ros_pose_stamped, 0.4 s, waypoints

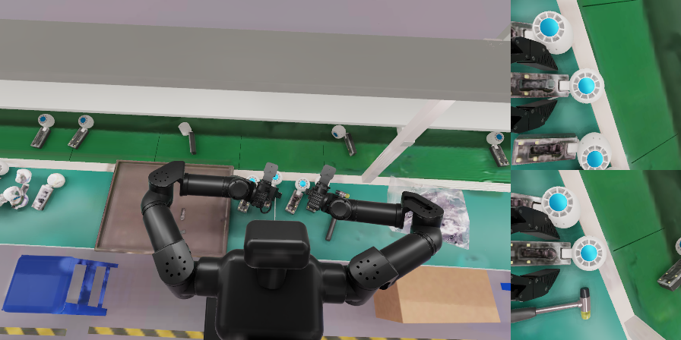R 372 -228 29, 32 -14 -94, -40 -91 0, 54. L 386 -19 30, 32 -12 -94, -35 -94 0, 53. Camera -33 44 1276, 39 0 -92, 3 -100 1
right_pose: {position: {x: 0.3716, y: -0.2284, z: 0.0287}, orientation: {x: 0.963, y: -0.203, z: 0.173, w: 0.036}}
right_gripper: {position: 0.0537}
left_pose: {position: {x: 0.3865, y: -0.0190, z: 0.0303}, orientation: {x: 0.969, y: -0.175, z: 0.172, w: 0.031}}
left_gripper: {position: 0.0532}

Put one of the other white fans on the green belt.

right_pose: {position: {x: 0.3728, y: -0.2285, z: 0.0242}, orientation: {x: 0.965, y: -0.200, z: 0.168, w: 0.033}}
right_gripper: {position: 0.0542}
left_pose: {position: {x: 0.3854, y: -0.0186, z: 0.0245}, orientation: {x: 0.969, y: -0.175, z: 0.170, w: 0.032}}
left_gripper: {position: 0.0539}
